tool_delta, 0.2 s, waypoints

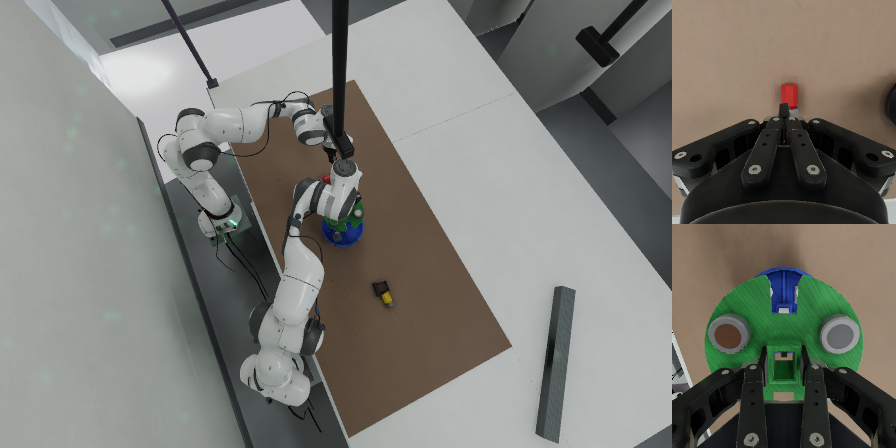R 29 1147 430, 0 100 -1, 94 0 34, 33. L -21 1277 723, 0 100 -1, 31 0 -95, 0. Camera 1453, 0 95 31, 100 0 0

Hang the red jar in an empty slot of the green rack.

R500500503500500500467 L500500500500500500499
